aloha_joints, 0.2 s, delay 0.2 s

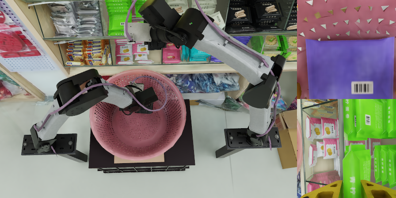R joints 57 113 123 -60 13 -45, 308 1 294, 53 39 -75, 82 0 57, 16. L joints -67 132 66 -16 -15 -60, 189 58 -101, 29 -4 -96, -10 -99 1, 93. Camera -173 -3 979, 34 1 -94, -3 -100 -2
[-1.171, 2.299, 1.158, -0.273, -0.260, -1.050, 0.99, 0.990, 1.976, 2.145, -1.052, 0.227, -0.787, 0.17]

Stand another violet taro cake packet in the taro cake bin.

[-1.160, 2.314, 1.182, -0.270, -0.257, -1.049, 0.88, 0.981, 1.977, 2.121, -1.022, 0.210, -0.785, 0.33]
